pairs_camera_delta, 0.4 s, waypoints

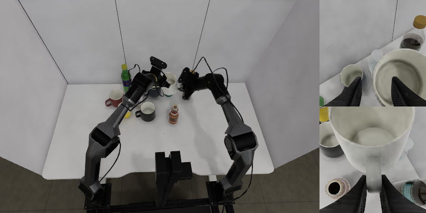R 109 -95 953, -50 4 87, 44 -85 29, 14. L 6 -143 935, 32 -22 92, 86 48 -19, 35. Camera 1010, 2 -53 -85

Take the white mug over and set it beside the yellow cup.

R: grip=-14 | L: position x=+7 y=-8 z=+22 rotation rx=+0.7 ry=+0.9 rz=+0.1 grip=-1
